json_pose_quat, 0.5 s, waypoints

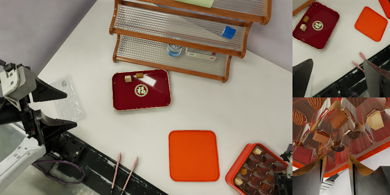R 257 -463 65, 8 6 -99, 59 -81 0, 36. L 135 213 319, 71 -56 -44, -50 -83 24, 86. Camera 150 -2 761, 23 14 -96, 51 -86 0
{"right": {"position": [0.257, -0.463, 0.065], "rotation": [0.017, -0.950, -0.310, -0.048], "gripper": 0.036}, "left": {"position": [0.135, 0.213, 0.319], "rotation": [0.239, 0.832, -0.167, 0.472], "gripper": 0.086}}

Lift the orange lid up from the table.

{"right": {"position": [0.259, -0.458, 0.106], "rotation": [0.016, -0.949, -0.310, -0.051], "gripper": 0.030}}
